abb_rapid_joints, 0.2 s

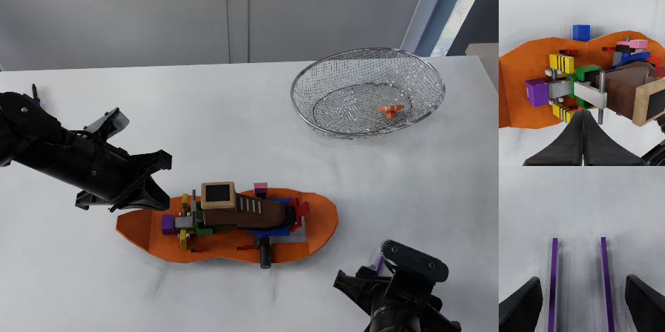R joints 47 104 -25 91 -41 -24, 275 -232 29, 62 -34 -71, -47 -88 1, 67. L joints -11 112 -78 -43 61 9, 374 111 129, 3 -58 -81, 1 -81 58, 0. Camera 83 -6 643, 56 -2 -83, -3 -100 0
T_ROB_R: MoveAbsJ [47.3,103.8,-24.7,91.0,-41.3,-23.6], vmax, fine, tool0;
T_ROB_R: g_MoveTo 66.8;
T_ROB_L: MoveAbsJ [-11.2,111.6,-77.8,-42.6,61.4,8.9], vmax, fine, tool0;
T_ROB_L: g_MoveTo 0.0;

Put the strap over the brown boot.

T_ROB_R: MoveAbsJ [45.5,105.2,-24.9,86.7,-40.0,-20.1], vmax, fine, tool0;
T_ROB_R: g_MoveTo 67.7;
